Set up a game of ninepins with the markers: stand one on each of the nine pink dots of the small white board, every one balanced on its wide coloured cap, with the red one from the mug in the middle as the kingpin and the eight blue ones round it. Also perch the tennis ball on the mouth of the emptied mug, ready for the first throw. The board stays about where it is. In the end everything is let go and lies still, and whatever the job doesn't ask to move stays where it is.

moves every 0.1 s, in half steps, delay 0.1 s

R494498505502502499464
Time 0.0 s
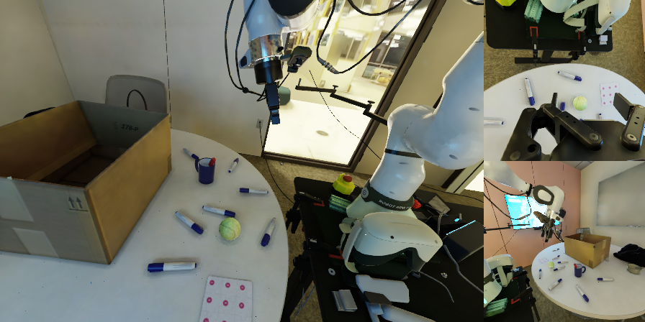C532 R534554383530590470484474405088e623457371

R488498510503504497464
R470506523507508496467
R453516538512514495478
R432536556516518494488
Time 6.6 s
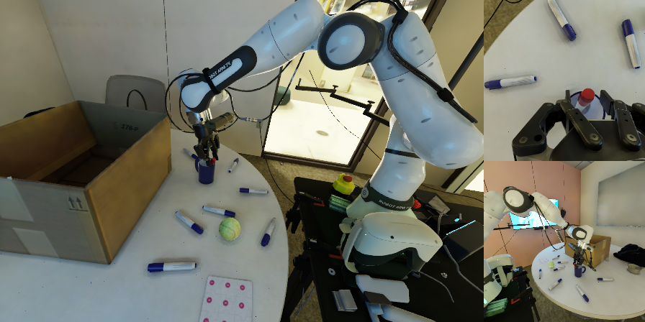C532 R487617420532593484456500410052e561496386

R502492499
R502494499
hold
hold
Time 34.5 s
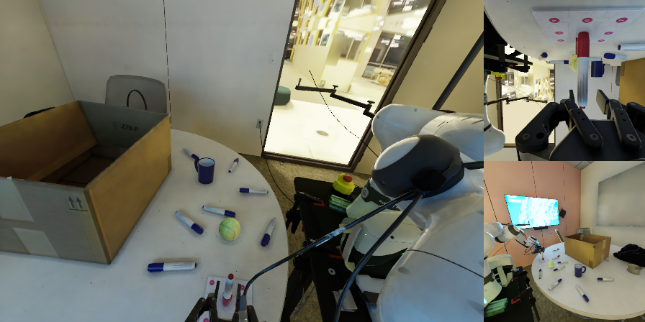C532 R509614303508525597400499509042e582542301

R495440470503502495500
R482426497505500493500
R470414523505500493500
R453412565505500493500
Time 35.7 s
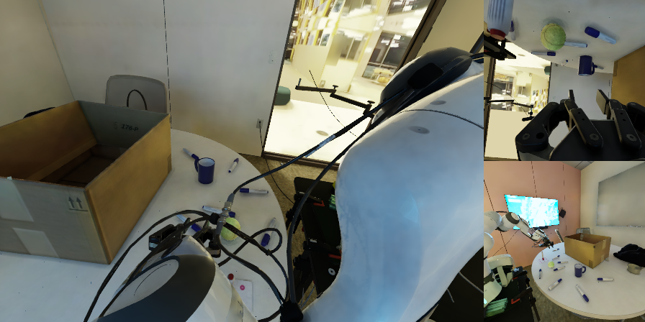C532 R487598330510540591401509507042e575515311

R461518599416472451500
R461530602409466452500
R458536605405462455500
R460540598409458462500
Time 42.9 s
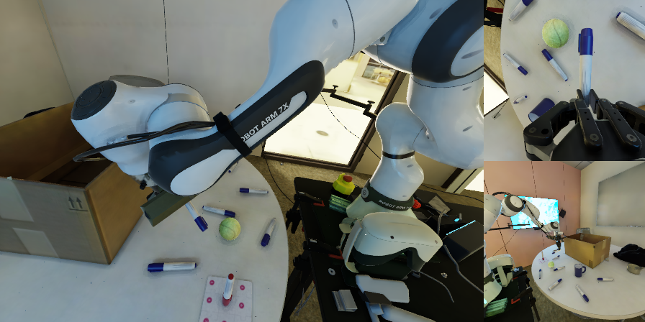C532 R475603351521589541426542447017e567491342

R528460428582506559490
R526466422580502565490
R523476417578496578490
R519484409576490585490
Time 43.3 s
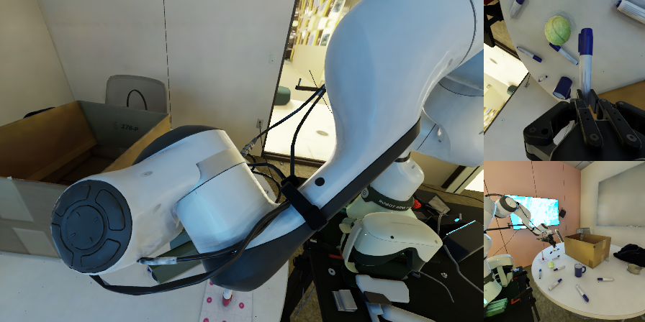C532 R483595338502565576412537471017e578492324

R527494387568484584490
R533502363559480581490
R539520343540482558490
R538534330524486537490
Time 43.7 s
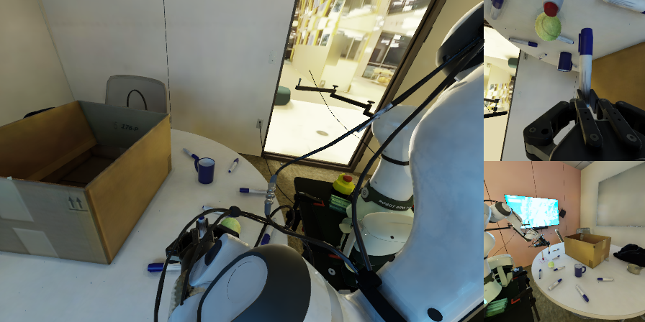C532 R493594322480535592404510475017e589500308

R524554347513490521490
R514574369505496512490
R501588412504500507490
R490594445
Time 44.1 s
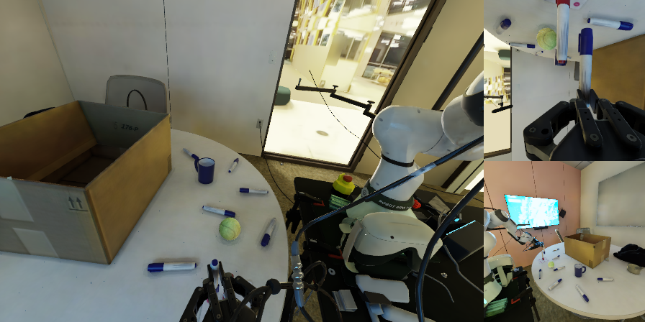C532 R501598301472525593405502470017e595511298

R485582468
R485568479
R486548483
R488534484
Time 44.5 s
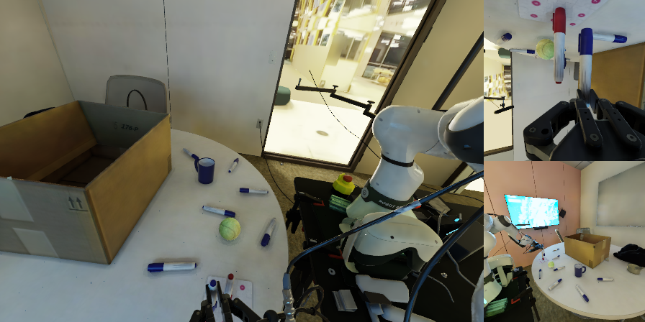C532 R500606298472523593404502470017e594521296

R493528482
R496526483
R496528483
R495526485
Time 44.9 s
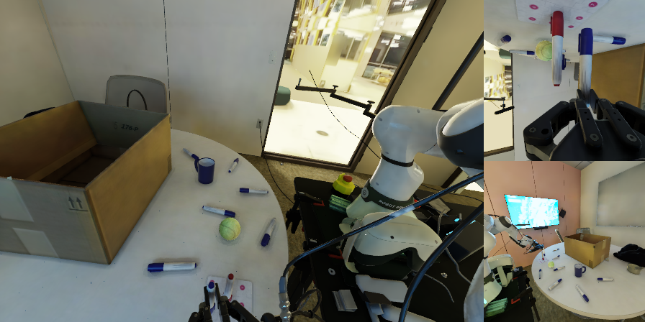C532 R500607297472523593404501471017e593523296

R492522488
R492516491
R495512494
R496512495
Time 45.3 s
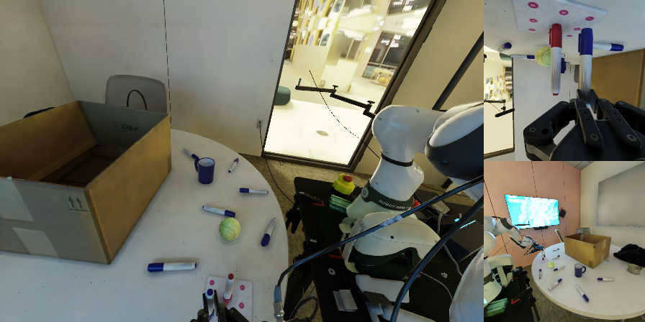C532 R500611296472524593404501471017e591527296

R499512496
R499512496
R500510497
R500508497
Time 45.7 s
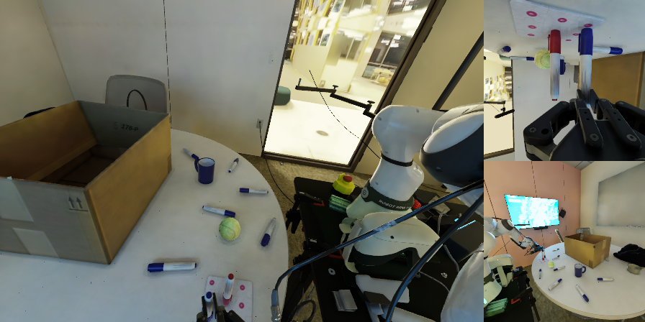C532 R499614296472523593404501471017e591529296

R500504497
hold
R500496497
R500496497
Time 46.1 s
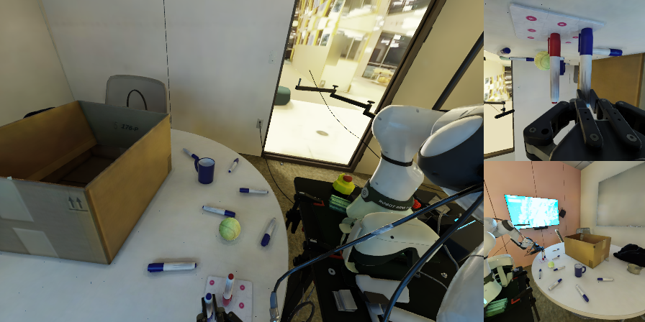C532 R499615296472523593404501471017e591530296

R500496497
R500496497
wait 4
R503498500499500498525
R503498500499500498525
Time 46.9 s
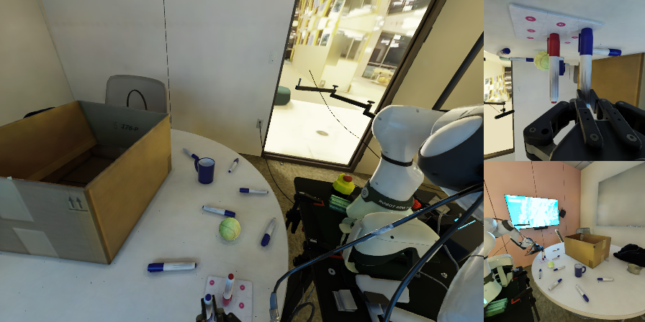C532 R499615296472523593404501471017e591530296

R501498502499500498525
R500498500499500498516
R503492495499498498507
R505486488
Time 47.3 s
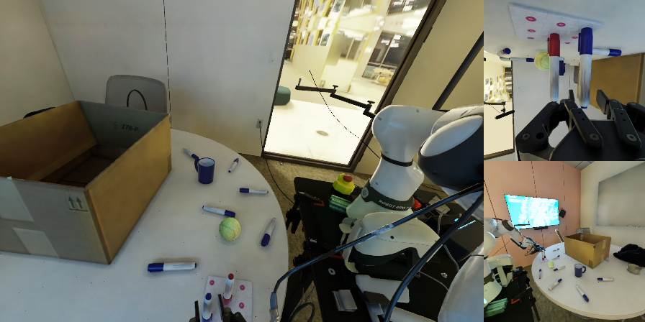C532 R499615295472524593404500471042e591530296

R511472472
R517458456
R505458448
R491464444
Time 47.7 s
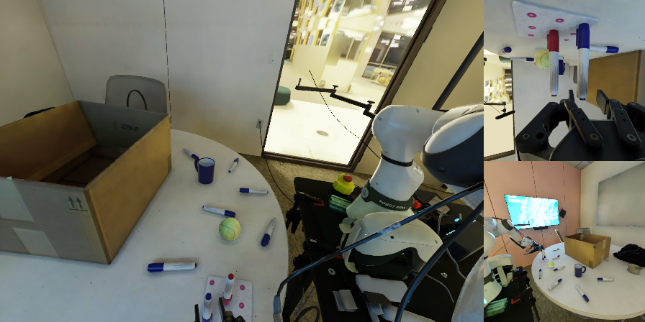C532 R500611292471525593404499471042e591529296

R453492448489490475510
R417518453475482456510
R388544459461468436508
R368556463450458424500
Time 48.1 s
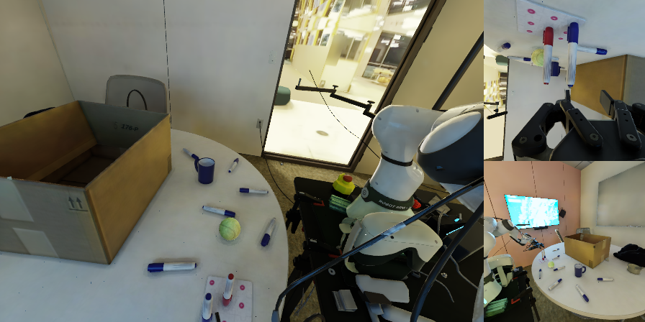C532 R495608284470535589406508466052e589528297

R361558464446446422500
R362554463442438423500
R370556459443428431500
R378560460442420436500
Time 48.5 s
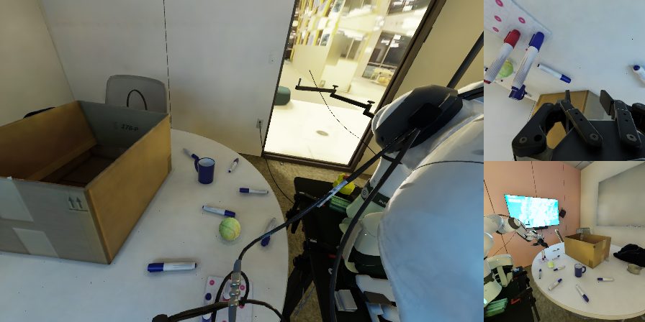C532 R473616279470568566425526439052e576524307

R392564464443414446500
R404568469444410456500
R425568475447410466500
R440568480449412475500
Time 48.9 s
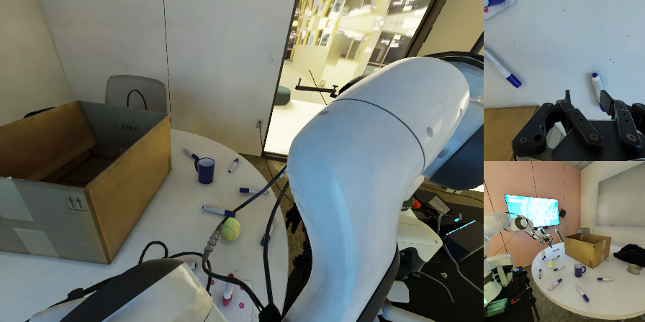C532 R455624273471592528463517408052e564522320

R466568485466436485500
R485570489481460493500
R500570487493478498500
R506568482499486498500
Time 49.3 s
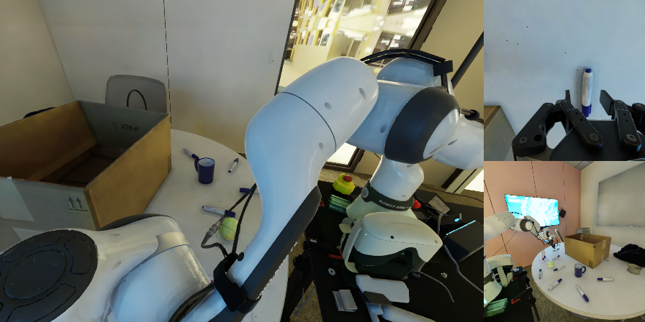C532 R447629273475597503491501400052e557524331

R503558485500490500500
R495548491501492502500
R490538495500492503500
R492534497501492502500
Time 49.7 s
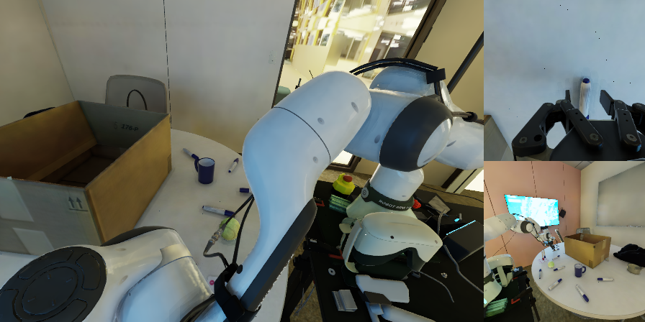C532 R449634271476597502493500400052e557527330

R492532497501492502500
R493534498501492502500
R493536498501492502500
R494536500501492502500
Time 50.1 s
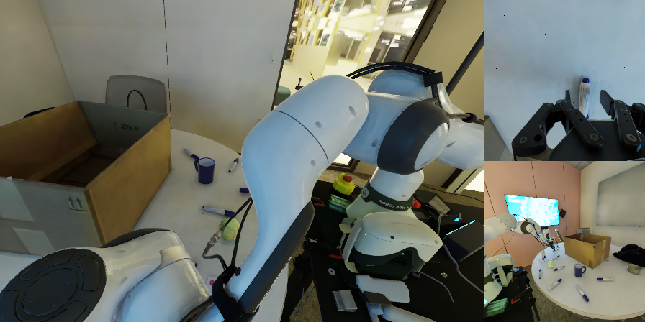C532 R448635271475597501493499400052e557528330

R494534500501492502500
R494532500503492503500
R494530500503492503500
R494528500503492503500
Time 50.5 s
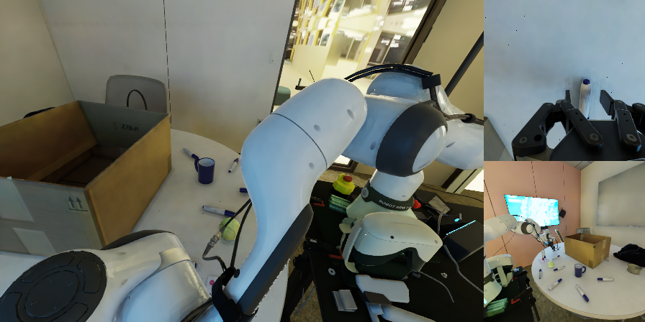C532 R448636271476597501493499400052e557529330

R494528500503492503500
R494524500501494502500
R494518500
R496508501
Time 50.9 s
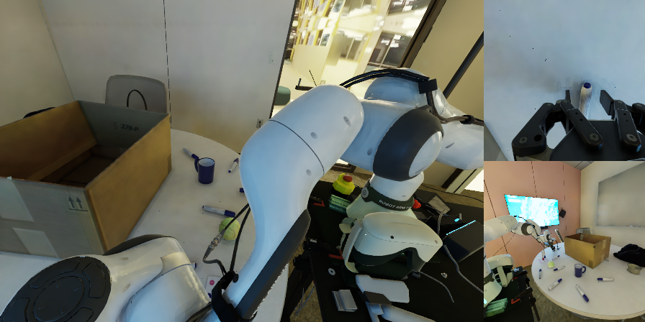C532 R448639271475597501496499400052e557531330

R496500501
R498496501
R500494500
R501496502
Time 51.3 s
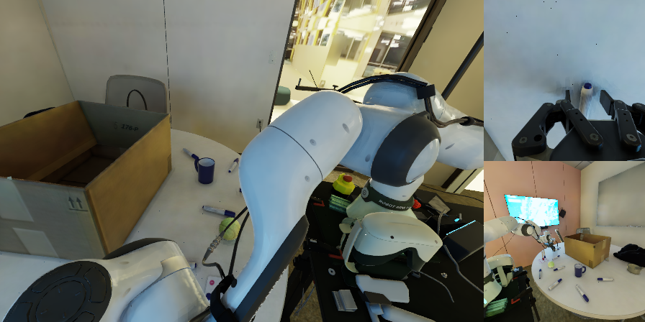C532 R447640271474597501497500400052e557533329

R503498503
R504500505
R505500503
R505500503
R505500503
R505500503
R505500503
R505500503
R504500502
R504498502
hold
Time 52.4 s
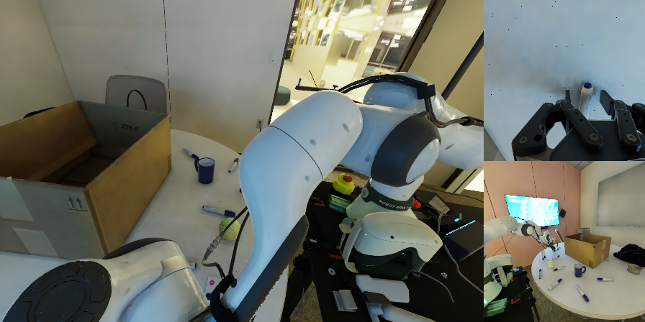C532 R447640271475597501496500400052e557533329

hold
R501496502
R501496502502500499460
R501496502502500499460
R501496502502500499460
R501498502500500500461
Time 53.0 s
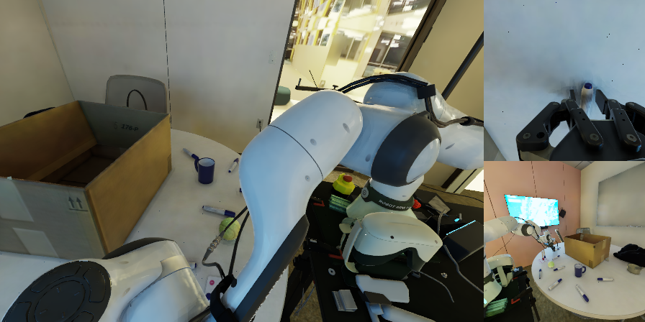C532 R447640271475597501496500400034e557533329

R500500500500500500472
R502500499500500500482
R502492499500500500483
R500482500500500500483
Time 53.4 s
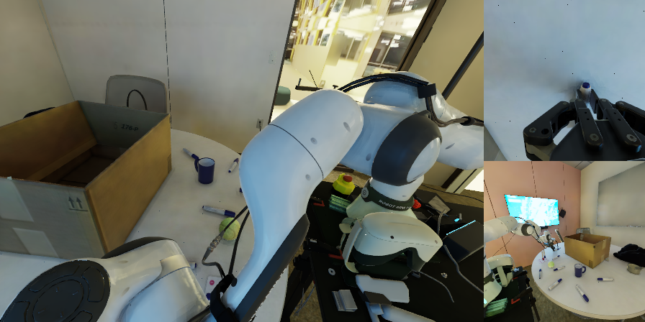C532 R447640271475597501496500400017e557532330

R514462507491510487483
R527444516484520472490
R556420534471534451490
R576400551459544437490
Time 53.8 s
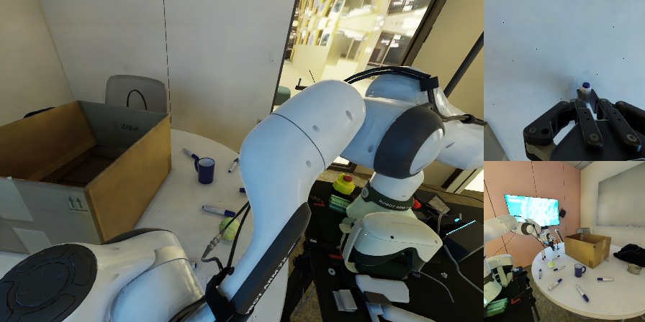C532 R450635272483598499489497401017e556528332

R593390565457546434490
R604386571456546437490
R614390574462542443490
R620396571466540448490
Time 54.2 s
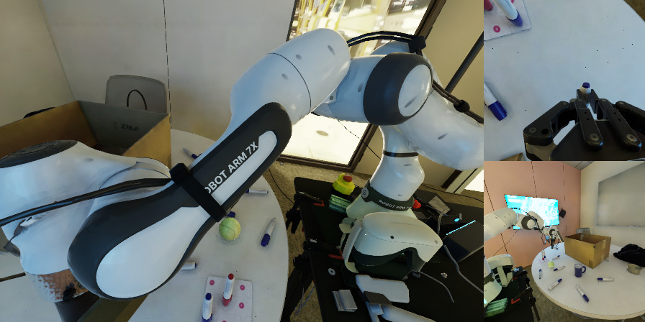C532 R461620281513597478462484409017e554515345

R625400572469538452490
R628402575469540455490
R629402579471540457490
R631400585471542457490
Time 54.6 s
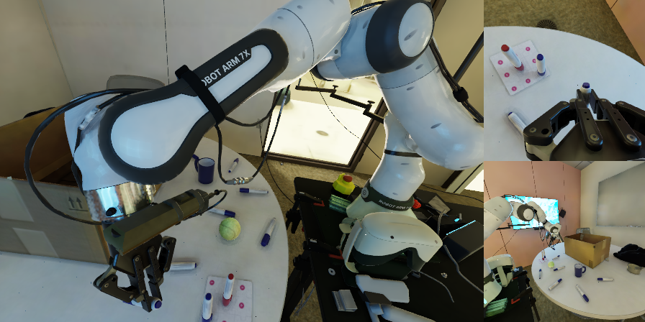C532 R476607289529587459443481420017e557500359

R632400589468542457490
R632400589465544456490
R632406589458546452490
R632412589453550451490
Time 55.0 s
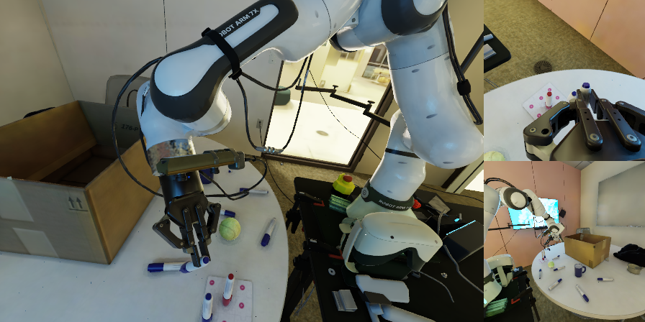C532 R498590302539565435421487440017e569484374

R619448577446552449490
R607482566440554449490
R570550538457538466490
R534606515476522481490
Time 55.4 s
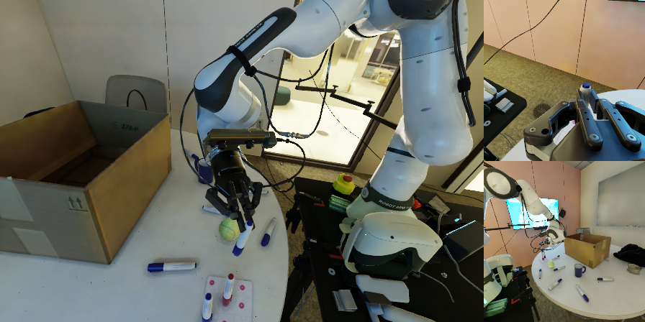C532 R515582313535536413408496462017e578476383

R503630495489508494490
R482640482
R469624482
R464608489
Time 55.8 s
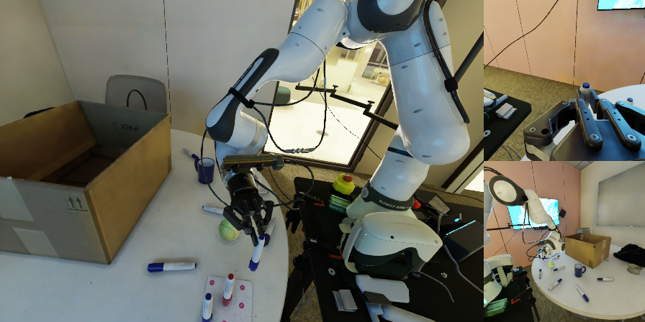C532 R524596316529523407405501470017e573483390

R459580496
R462558501
R463540503504500505490
R466530506505500503490
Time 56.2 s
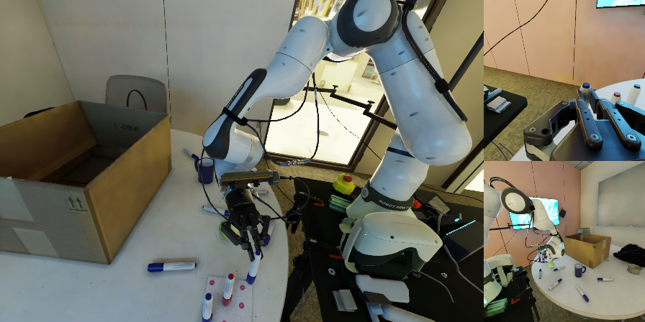C532 R524607314529521406404501471017e567491392

R468526506507500505490
R470526505507500505490
R471526504507498505490
R471526504505498503490
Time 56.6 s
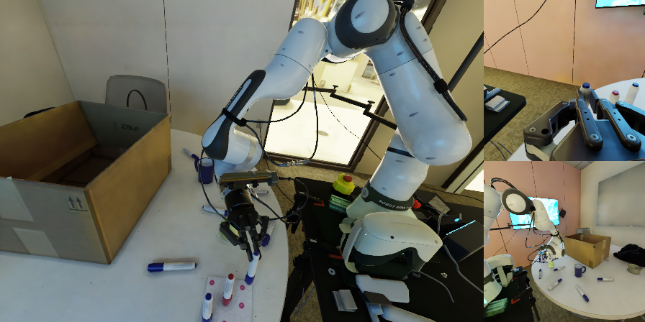C532 R523608314528521406404501471017e566492392

R477526501
R489526499
R497526497
R503524495
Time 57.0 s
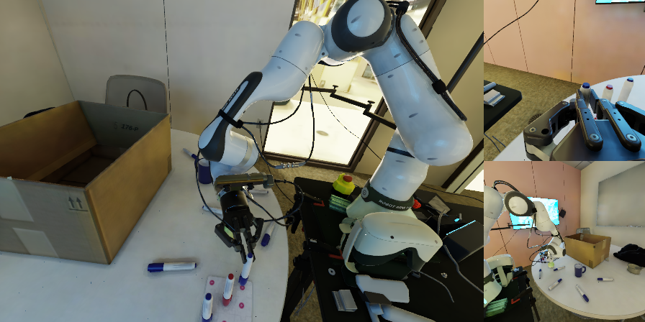C532 R520610314528523407404500471017e564494392

R505522496
R505522496
R503518497
R502516499
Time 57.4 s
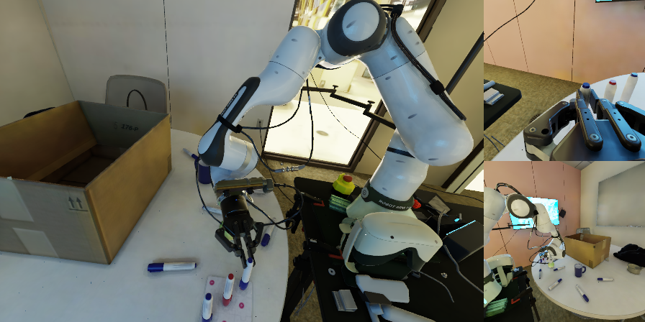C532 R521613313528523407404501471017e563496392

R501510502
R501508502
R500504503
R500504503
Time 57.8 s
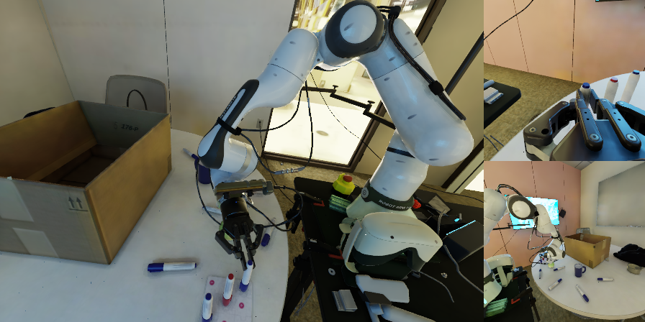C532 R521615312528523407404501471017e562497392

R501502502
R501504502
hold
hold
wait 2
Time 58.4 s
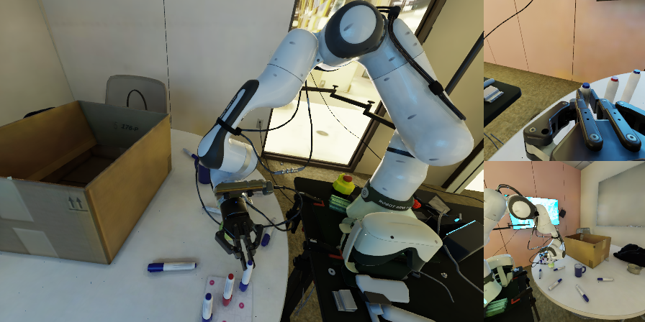C532 R521615312529523407404501471017e562498392

R500500500501500502525
R500500500501500502525
R500500500500500500525
R501498502500500500516
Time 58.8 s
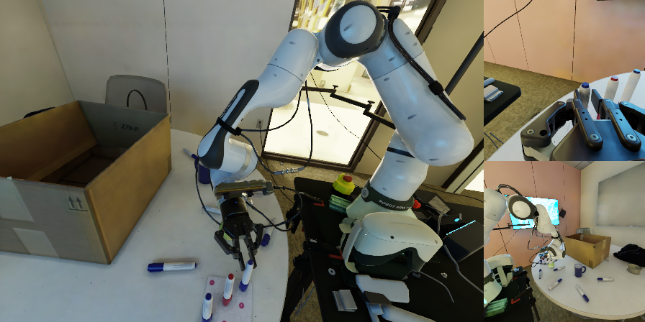C532 R521615313529524407404500470030e562498392

R498492507500500500507
R498488513
R492470531
R488454547
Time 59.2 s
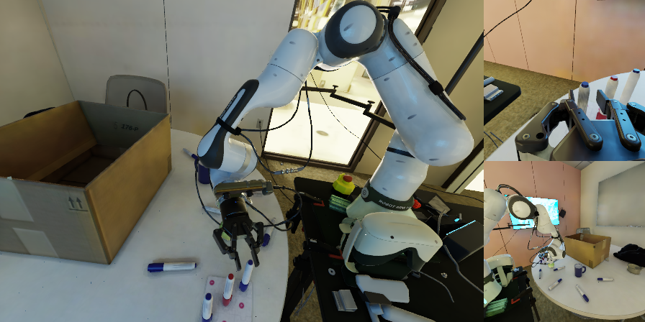C532 R520615313529524407404500470042e563497392

R497450592500500500500
R510448631501500502500
R528464655512494524510
R539480662524488546510
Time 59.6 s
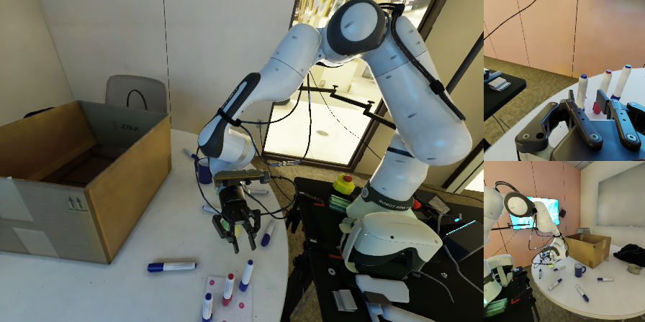C532 R519613325529528408405497469043e565494394

R552492658534478563508
R562500655543472571500
R571508658550464576500
R576512664553458576500
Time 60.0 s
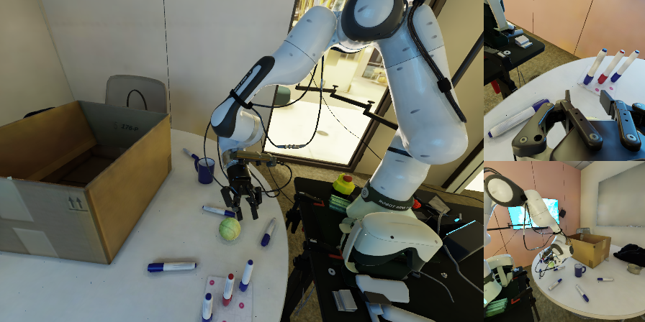C532 R522616351526550417413475457052e574485396

R580518669556450574500
R582522672556446571500
R581526665558440564500
R579528659558436558500
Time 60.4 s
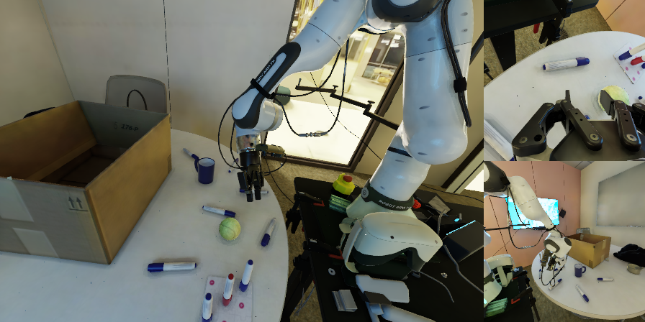C532 R529622378519579442441462429052e585474391

R574526637557434551500
R566524620556434544500
R558520595554436535500
R551518577553438528500
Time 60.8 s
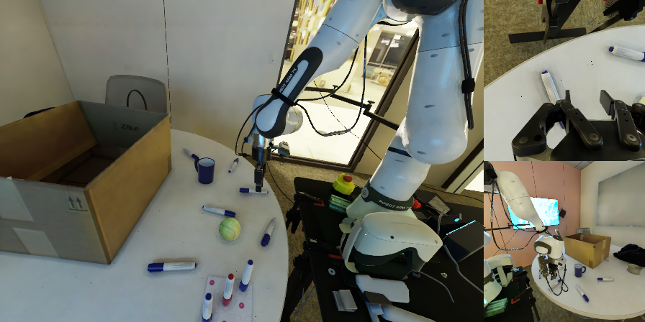C532 R536628401509596474479477405052e590469389

R542520551541452520500
R533524529532464515500
R525528513518480508500
R518536506510490502500
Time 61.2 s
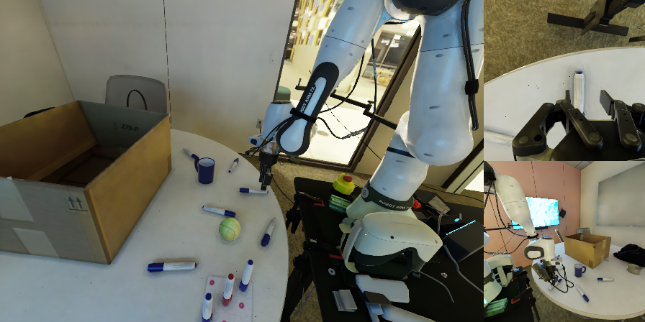C532 R540631409502600496504496400052e590469387

R515538503
R511538504
R510532505
R505526506
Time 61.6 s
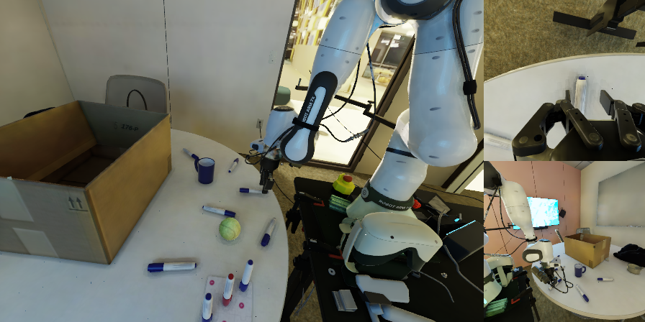C532 R542636409501600500509500400052e586471387

R505518506
R505514506
R505512506
R507512505
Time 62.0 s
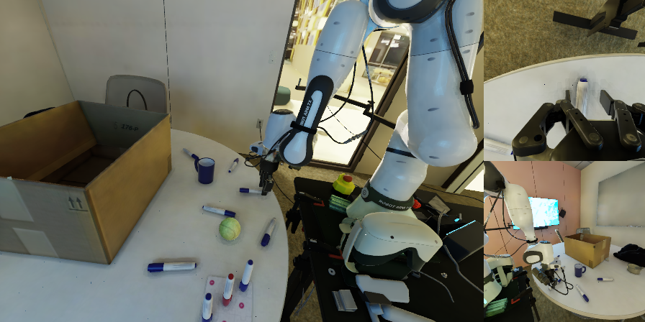C532 R542638410501600500510500400052e584473388

R507514505
R507514505
R507512505
R507510505
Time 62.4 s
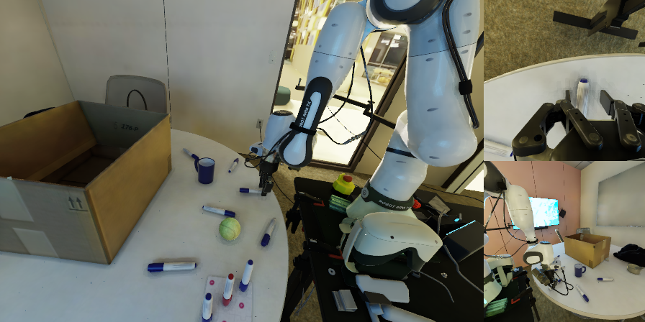C532 R542639410501600500510500400052e583474388

R505508503
R505506503
R505504503
R504502502
